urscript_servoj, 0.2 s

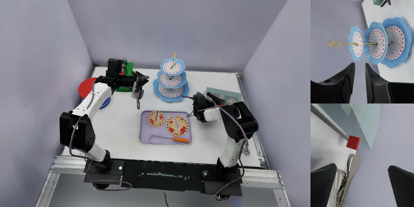R joints 20 108 45 21 58 -53, 388 -333 81, 66 -66 -35, 25 -24 94, 92. L joints -10 87 74 -24 59 104, 386 106 291, 26 -91 -31, -37 20 -91, 18. Camera -194 35 921, 56 3 -83, 6 -100 1
servoj([0.3537, 1.8837, 0.7790, 0.3704, 1.0153, -0.9268]) # right
rq_move(3) # right
servoj([-0.1789, 1.5140, 1.2941, -0.4205, 1.0277, 1.8224]) # left
rq_move(205) # left

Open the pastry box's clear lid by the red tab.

servoj([0.3458, 1.9362, 0.7985, 0.4831, 1.0465, -0.9663]) # right
rq_move(0) # right
